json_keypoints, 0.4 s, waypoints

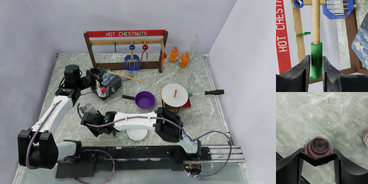R 135 199 71, 39 43 -81, 73 -68 -1, 39. L 373 172 254, 60 -73 -31, -34 11 -93, 15. Camera -175 17 953, 52 -4 -85, -2 -100 3
{"right": {"points": [88.0, 147.4, 168.8, 113.3, 219.3, 71.5, 156.7, 179.1, 71.1]}, "left": {"points": [300.5, 260.0, 291.7, 366.9, 174.1, 237.6, 379.1, 170.1, 270.6]}}

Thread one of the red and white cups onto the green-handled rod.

{"right": {"points": [93.0, 100.1, 212.2, 120.6, 170.3, 116.1, 155.9, 141.0, 115.7]}, "left": {"points": [331.9, 213.5, 314.4, 383.9, 112.0, 275.6, 388.4, 109.0, 294.8]}}
